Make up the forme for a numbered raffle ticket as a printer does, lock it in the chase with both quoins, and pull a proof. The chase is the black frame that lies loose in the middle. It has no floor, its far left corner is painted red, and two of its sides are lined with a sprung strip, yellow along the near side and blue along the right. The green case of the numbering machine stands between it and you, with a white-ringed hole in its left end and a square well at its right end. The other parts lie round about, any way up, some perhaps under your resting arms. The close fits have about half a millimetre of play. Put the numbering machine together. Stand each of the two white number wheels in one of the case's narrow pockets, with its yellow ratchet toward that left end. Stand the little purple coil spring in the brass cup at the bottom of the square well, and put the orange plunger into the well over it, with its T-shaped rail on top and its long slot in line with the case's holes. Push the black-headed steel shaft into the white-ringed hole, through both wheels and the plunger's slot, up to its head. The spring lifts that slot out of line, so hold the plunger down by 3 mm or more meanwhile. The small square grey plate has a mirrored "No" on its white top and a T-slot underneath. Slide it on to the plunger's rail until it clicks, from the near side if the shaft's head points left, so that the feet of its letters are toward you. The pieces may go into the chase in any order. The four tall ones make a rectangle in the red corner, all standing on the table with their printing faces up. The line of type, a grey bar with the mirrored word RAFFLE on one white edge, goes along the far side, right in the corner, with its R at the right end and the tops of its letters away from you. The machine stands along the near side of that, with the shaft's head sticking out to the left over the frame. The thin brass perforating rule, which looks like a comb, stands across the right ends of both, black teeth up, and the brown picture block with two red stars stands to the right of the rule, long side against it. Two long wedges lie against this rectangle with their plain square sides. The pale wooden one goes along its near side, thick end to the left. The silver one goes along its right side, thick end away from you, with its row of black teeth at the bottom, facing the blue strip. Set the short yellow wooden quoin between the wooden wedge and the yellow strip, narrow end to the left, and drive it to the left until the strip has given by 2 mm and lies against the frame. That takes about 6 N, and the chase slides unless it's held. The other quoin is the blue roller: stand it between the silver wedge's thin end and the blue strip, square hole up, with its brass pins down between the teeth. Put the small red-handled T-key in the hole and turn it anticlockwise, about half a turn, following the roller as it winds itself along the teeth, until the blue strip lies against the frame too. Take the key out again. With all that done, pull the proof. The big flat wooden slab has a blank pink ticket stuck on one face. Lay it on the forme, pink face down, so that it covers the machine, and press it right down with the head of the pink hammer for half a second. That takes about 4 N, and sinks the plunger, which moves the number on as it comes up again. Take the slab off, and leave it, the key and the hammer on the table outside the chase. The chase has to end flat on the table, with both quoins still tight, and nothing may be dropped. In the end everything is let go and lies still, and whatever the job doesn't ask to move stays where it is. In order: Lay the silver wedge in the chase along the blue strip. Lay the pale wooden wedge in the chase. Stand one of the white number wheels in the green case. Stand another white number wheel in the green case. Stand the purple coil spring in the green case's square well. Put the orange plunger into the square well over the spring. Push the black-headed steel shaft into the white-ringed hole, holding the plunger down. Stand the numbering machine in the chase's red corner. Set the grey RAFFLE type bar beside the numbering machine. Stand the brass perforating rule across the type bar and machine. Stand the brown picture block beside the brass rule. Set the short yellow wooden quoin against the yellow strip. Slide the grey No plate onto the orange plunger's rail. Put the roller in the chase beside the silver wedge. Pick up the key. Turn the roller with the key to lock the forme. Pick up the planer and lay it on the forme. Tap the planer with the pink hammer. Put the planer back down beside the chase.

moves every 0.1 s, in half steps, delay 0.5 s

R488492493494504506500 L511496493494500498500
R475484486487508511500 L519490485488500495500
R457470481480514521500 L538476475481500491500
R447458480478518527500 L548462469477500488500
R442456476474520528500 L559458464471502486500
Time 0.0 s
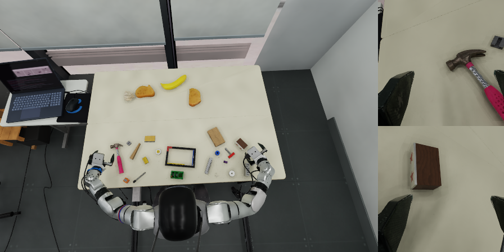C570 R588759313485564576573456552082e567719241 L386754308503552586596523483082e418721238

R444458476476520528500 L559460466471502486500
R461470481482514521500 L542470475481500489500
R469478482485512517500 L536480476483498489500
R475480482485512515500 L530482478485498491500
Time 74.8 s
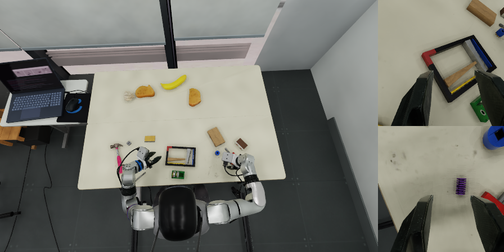C570 R554767293464593505528506596039e570712246 L460748303566553554575462446042e432734240

R509488513
R505490510
R504492506e504488504
R502496504
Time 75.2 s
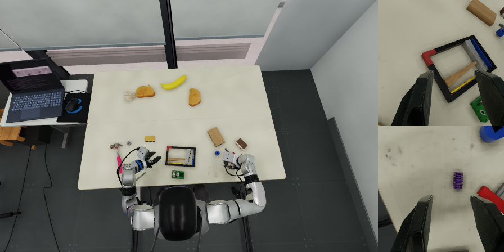C570 R556768293466594505529505596039e570711246 L460748303566553554575462446042e432734240

hold
R494504498
hold
hold
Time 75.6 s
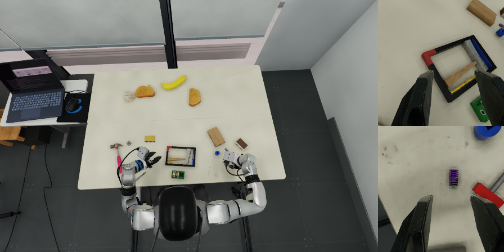C570 R557766294468594508530502595039e570711246 L460748303566553554575462446042e432734240

hold
hold
hold
R498512502
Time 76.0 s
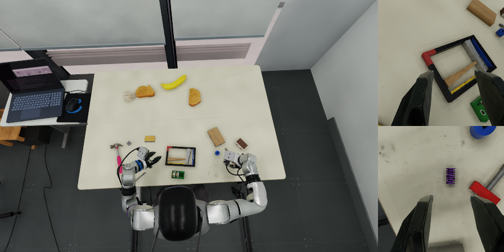C570 R557766294467594508530502595039e570710246 L460748303566553554575462446042e432734240

R494526506
R493534508
R496534504498498498500
R500530504
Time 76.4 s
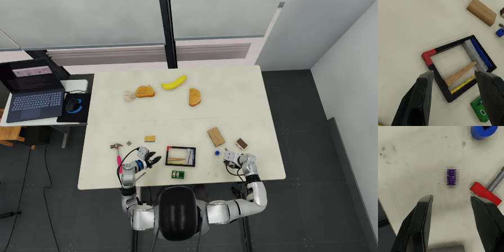C570 R557766294467594508530502595039e570710246 L460748303566553554575462446042e432734240

R500520502
R498518500
R498516502
R496516502
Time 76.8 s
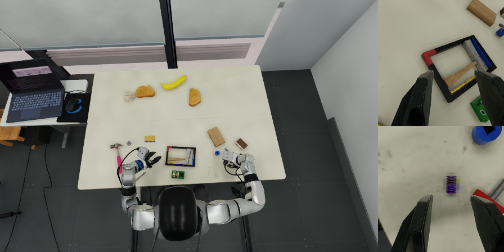C570 R555771295466594508531503595039e569713247 L460748303566553554575462446042e432734240

R498516502
R496516502
R496514502
R500508500500498498493
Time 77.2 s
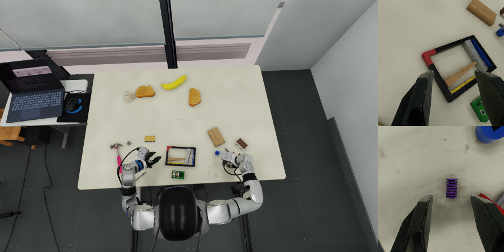C570 R554774295466594508530503595039e568715248 L460748303566553554575462446042e432734240

R500504500500498498493
hold
hold
hold
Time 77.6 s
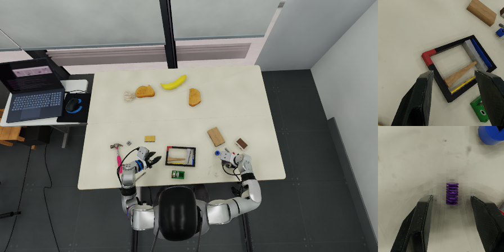C570 R554776296466594508530503595039e567716249 L460748303566553554575462446042e432734240

hold
R498502500500500500468
R498502498500500500468
R498502498500500500481
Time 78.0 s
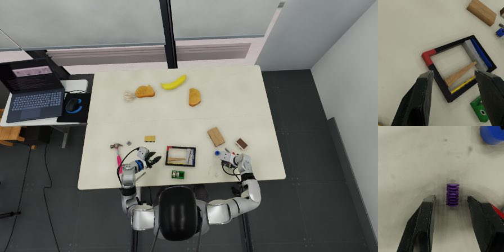C570 R554776296466594508530503595033e567716249 L460748303566553554575462446042e432734240

R500502498500500500490
R500502498498500500490
R500502498498500500490
hold
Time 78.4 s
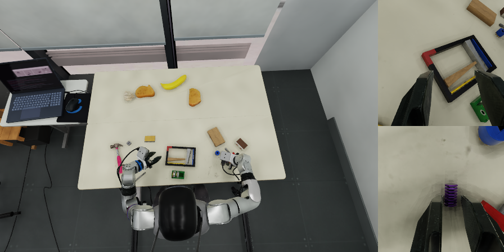C570 R554776296467594508530502595011e567716249 L460748303566553554575462446042e432734240

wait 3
R500486498 L510496499502510504500
R500468498 L518494499505520508500
R476452504507498511490 L528490500507530515500
R447442512514496523490 L532492498509532517500
R449456512513496521490 L524496500505522512500
R443462514514496523490 L522498498505522510500
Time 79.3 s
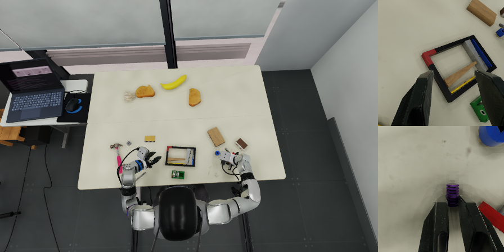C570 R554776296467594508530503595011e567716249 L460747303566553553575463445042e431733241

R435468515516496527490 L522494500505524512500
R435472513516496527490 L518494501505522512500
R431472515516494529490 L520494501505522512500
R425470515518494531490 L522494502507526513500
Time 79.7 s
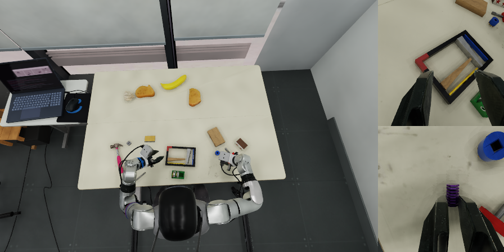C570 R548770296460591510527502596011e568715247 L465746303570557544567472431042e429731244

R433472513518494529490 L520496501507522513500
R431470511518494529490 L520496501507522513500
R425468513520494531490 L522494502507524513500
R433470511516494527490 L518494503507522513500
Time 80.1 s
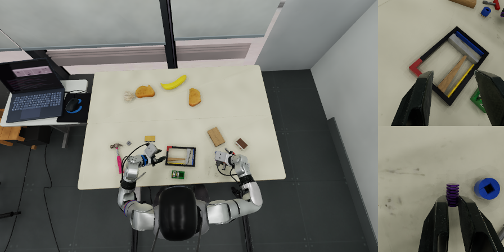C570 R538767297448584515526498597011e567717246 L469744303572560536558478422042e428728248

R433470511516494527490 L518494501505522512500
R425468511518492531490 L520494501507524515500
R431470511516492529490 L516494503507520513500
R431470509518492529490 L516500503507522513500
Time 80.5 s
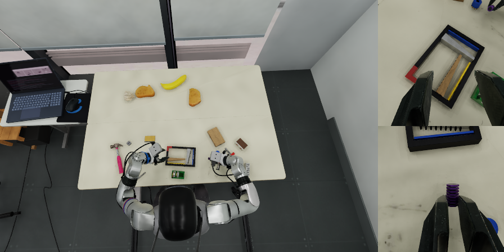C570 R526764299434572521523493597011e565721245 L473743303572564528546486412042e427725252

R427470511518494531490 L520502505507524513500
R431470507516494529490 L518502507507520511500
R433470509516492527490 L508512505504510506500
R431470509518492527490 L504516504
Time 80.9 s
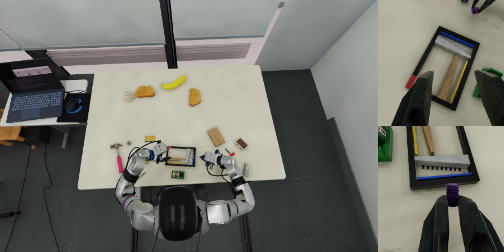C570 R514760301423559524521489597011e562726245 L477742302570568519533492406042e428721257

R435474507518494525490 L502514506
R444478504516494523490 L499508508
R450480504515494521490 L499500508
R454480505513494519490 L499496508
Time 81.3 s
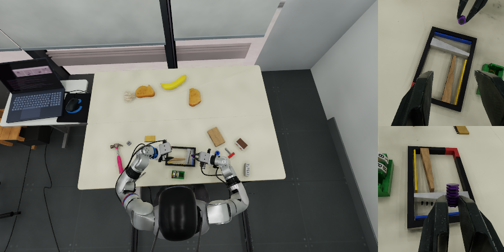C570 R503757302414544526521485596011e557730246 L480743302568572513522496403042e428719260

R462484503511494515490 L500496506
R468484502509496513490 L500496506
R476486500507496511490 L500496506
R482492499505496508490 L500496506
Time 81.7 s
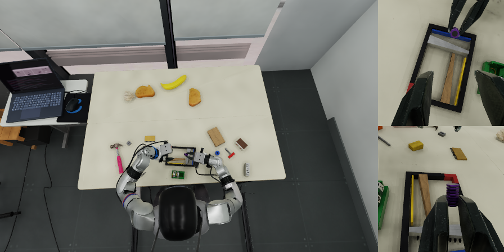C570 R493754303408529527521480596011e551734248 L480745302568573512521496402042e429720260

R486498499506496506490 L500496504
R488502499504496504490
R488504499504496504490
R488502499504498504490
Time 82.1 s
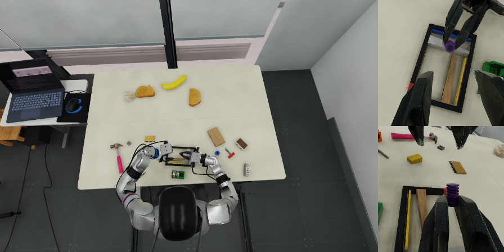C570 R488754304406522526521478595011e548735249 L480745302568573512521496402042e429720260

R490496497504498504490
R492490497506498504490
R492488497504496504490
R492490497
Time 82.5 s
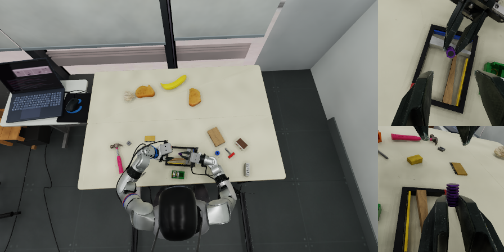C570 R487756304406521526521477595011e546736250 L480745302568572513522497402042e429720260

R490488497
R492488499
R494490500
R496494500
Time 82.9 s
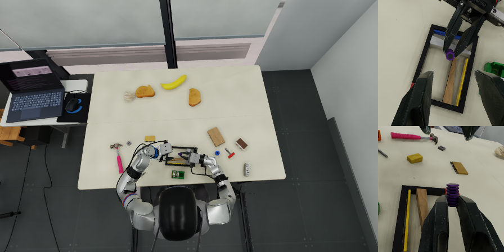C570 R487757304406520526521476595011e545736250 L480745302568572513522497403042e429720260

hold
hold
hold
hold
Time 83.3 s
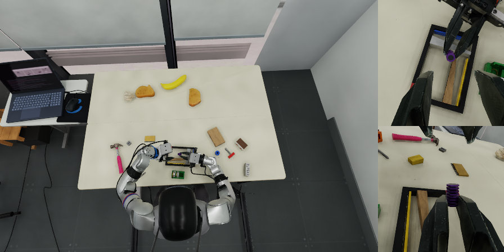C570 R486756304405519525520476595011e545736250 L480745302568572513522497403042e429720260

L506512502502500500495
L514522503502500500495
L518528503
L516530501
L508520499
L508520499
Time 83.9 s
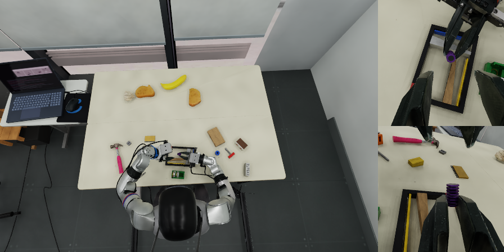C570 R486756304405518525520476595011e545736250 L481745303568572514522497403041e430721260

L508518499
L510520499
L510518499
L510520499
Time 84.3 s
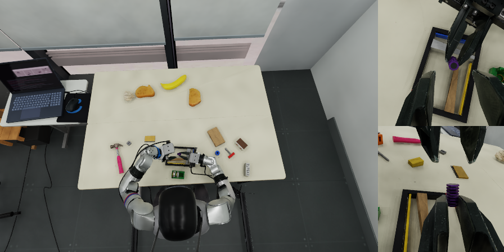C570 R486756304405518525520476595011e545736250 L484748304568572514522498402038e431722260

L510518499
L506514498
L502510496
L500508496
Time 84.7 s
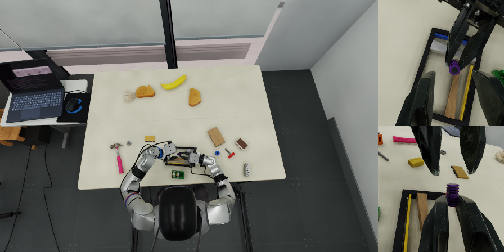C570 R486756304405518525520476595011e545736250 L485750304568572514522498403038e433723260

L500506496498502500462
L500506496498502500462
L500506496498502500477
L498506498498500500489
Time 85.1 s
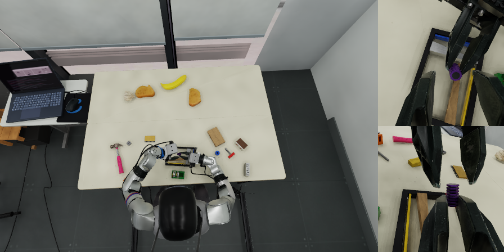C570 R486756304405518525520476595011e545736251 L487752304568572514522498403038e434724261

L498504498498500500489
L498504498498500500489
hold
hold
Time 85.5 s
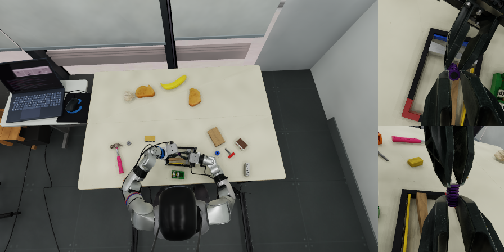C570 R486756304405518525521476595011e545736251 L487752304568572513521498402012e434724261

hold
hold
R500498500502500500514
R500498500502500500512
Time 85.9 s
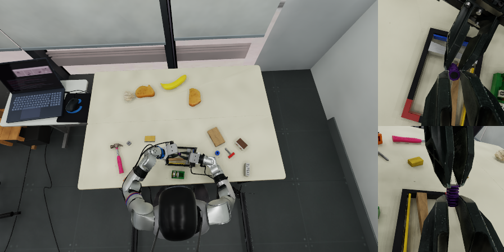C570 R486756304405519525520476595011e545736251 L487752304568572513521498402012e434724261

R500498500502500500509
R502504502 L506494502
R502504502 L506492502
R502504500 L506494502
R516502497 L504494500
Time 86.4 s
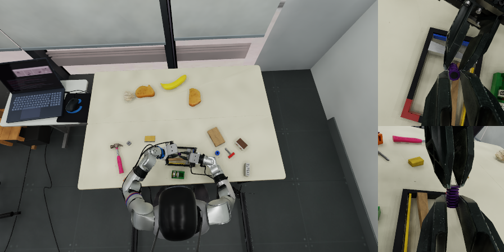C570 R485755304405518524520475595022e545736251 L486754304568573513522497403012e434724260

R529498492 L502496500
R545494483498500500500 L502496500
R554486480
R551496459492504499524
R544502443488508499524
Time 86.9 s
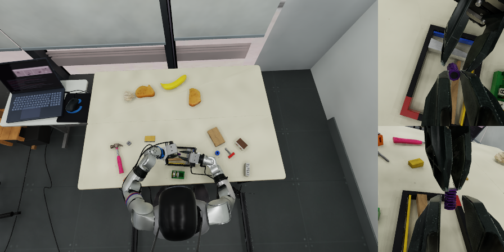C570 R486755304405518525520475595022e546736250 L486753304568572513522497402012e434724260

R535508436484510499513
R530508440484510499500 L503502490500502506490
R529512436484510497500 L503504480501506512490
R531516432482510497500 L504508472501508518490
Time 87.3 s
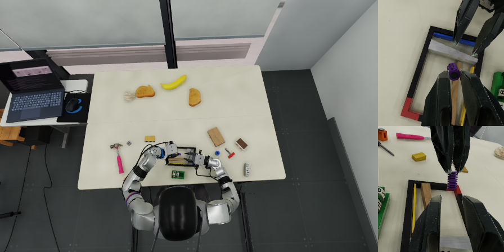C570 R495756300405520525521477595032e551735244 L487753304568572513522498402012e434724260

R531516430482512497500 L502512466500510524490
R531516432482512497500 L505514460498512528490
R526514440484510497500 L503514462498512528490
R522510449488508497500 L501516456498512530490
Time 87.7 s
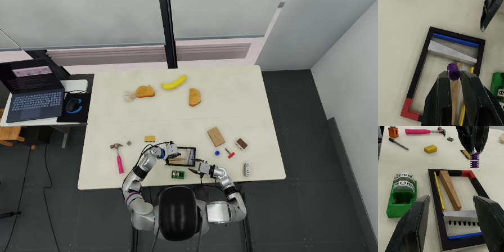C570 R501759288408526529526487596045e556732232 L487752302567573512520498402012e434724261

R519510453488506497500 L504518448500514534490
R512506469494504498500 L504518440499516538490
R507504484 L504518440499518540490
R502502494 L502520440497516540490
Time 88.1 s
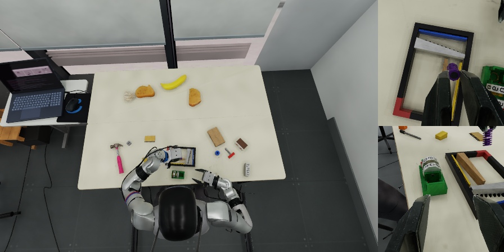C570 R507762275411532532532498595045e559727222 L489753297557582508513501401012e435722263

R503504492 L500522446497514538490
R503504490 L497518460498508528490
R503504490 L494524475497508518490
R500504494 L495518490497502510490
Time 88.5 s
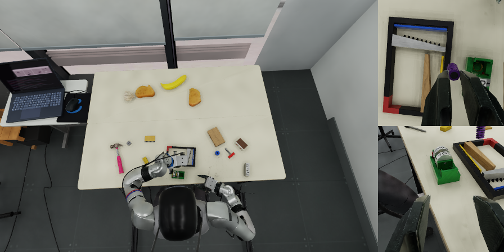C570 R509763271412534533535500594045e560724217 L491755287540591503502503400012e438719268

R500502496 L496512498
L496506504
L496504504
L498504504
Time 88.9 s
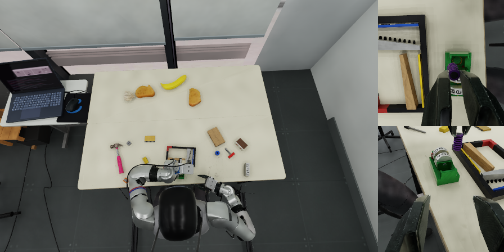C570 R509763270412534533535501594045e560724217 L491758280525597499492501400012e444716272

L498504504
L498504504
hold
hold
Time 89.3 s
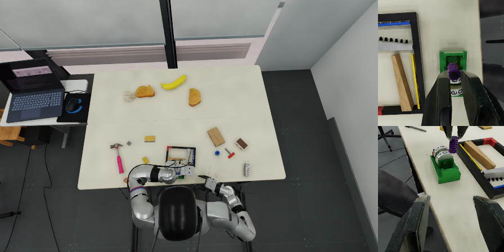C570 R509763270412534533535501594045e560724217 L491759279524597498491500400012e444716272

hold
hold
L501504490502502504490
R500502500498500500500 L503510488498506506490
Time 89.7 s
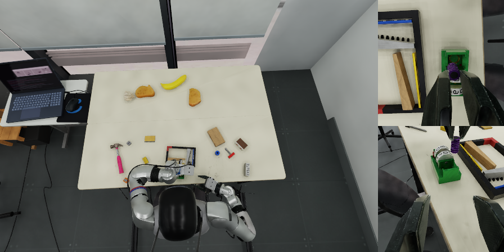C570 R509763270412534533535501594045e560724216 L491759280523597499492500400012e445716272

L503508490500504506490
L501502492504498506490
L498498498506496504490e509528485
L500504496506496504490e511532483
L502508506512496505490
L500512500506498504490
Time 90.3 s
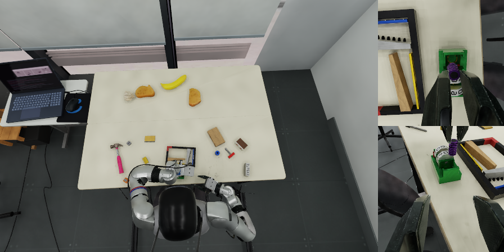C570 R509764269412535533535501594045e560724216 L491760278521598496489499401012e445718272

L500516494
L499516492
L498510494
L500504494
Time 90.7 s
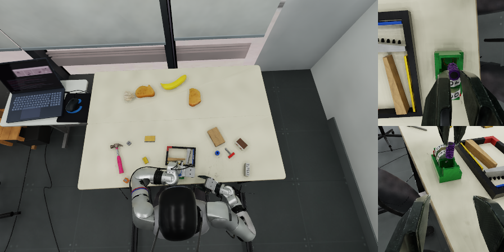C570 R509764269412535533535501594045e560724216 L491761278519598499491501400012e447721270

L500502496
L500502494
L500500494
L500500494
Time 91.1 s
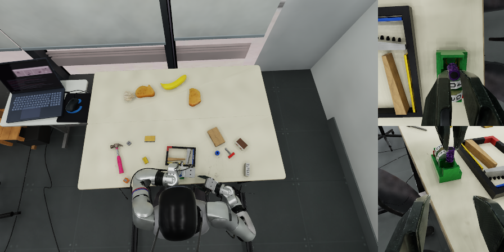C570 R509764269412535533535502594045e560724216 L491764278518598500492501400012e447722269

L500500494
L502500496
hold
hold
hold
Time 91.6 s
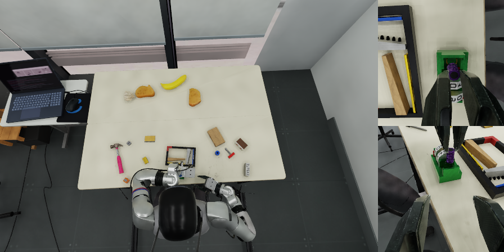C570 R509764269412535533535502594045e560724216 L491764278518598500492502400012e447723269

hold
L498504500
L494506502
L496510504
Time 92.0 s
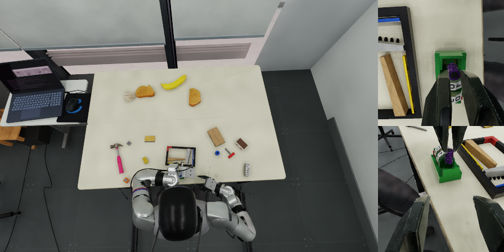C570 R509764269412535533535502594045e560724216 L491764277518598499491501400012e447723269

L498512506
L500516506
L500516506e496498500
L500514506e496496502
L500516496
L500514498
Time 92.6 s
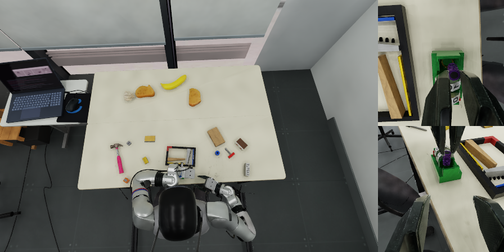C570 R509764269412535533535502594045e560724216 L491765277518598498491500400012e447724268

L498512500
L498510500
L498510500
L498506500
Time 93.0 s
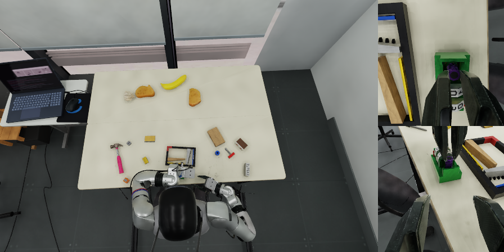C570 R509764269412535533535502594045e560724216 L491768277518598500491502400012e447725267

hold
hold
hold
L500502500498502500514
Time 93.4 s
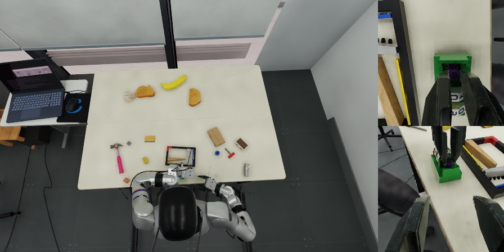C570 R509764269412535533535502594045e560724216 L491770277518598500491502400012e446726266

L500502500498502500505
hold
hold
hold
hold
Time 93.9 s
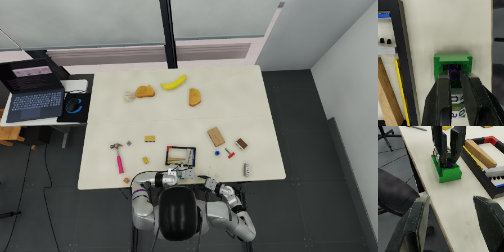C570 R509764269412535533535502594045e560724216 L491770277518598500491501400013e446726266

hold
L500484500
L500470500
L490452495500496498500
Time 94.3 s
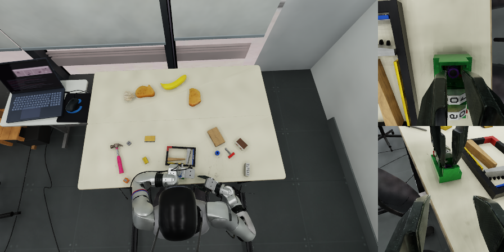C570 R509764269412535533535502594045e560724216 L491770277518598499490501400016e446725266

L479444490500492496500
L455460487503482488532
L438476494511474483532
L446484492513478485519
L448482498515478483500
L440486496515476481500
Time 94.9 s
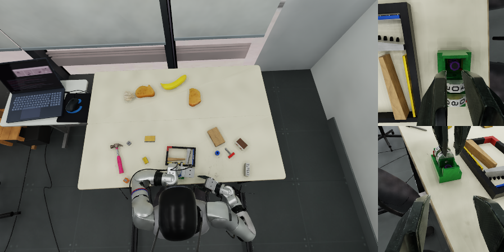C570 R509764269412535533535502594045e560724216 L489764277518598497492499400016e443723266

L446488500515478483500
L447484506517480483500
L438486502515478481500
L442490498513480485500e469488398
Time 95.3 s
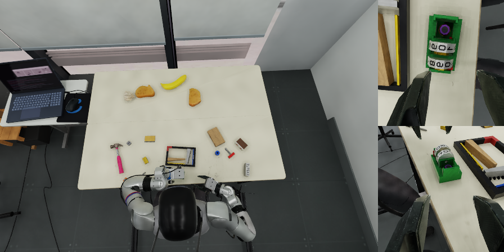C570 R509764269412535533535502594045e560724216 L478762274527596504507502400047e432725257

L441482508519480483500e481480404
L436484503515478483500
L442490496511480483500
L435486505515478485500
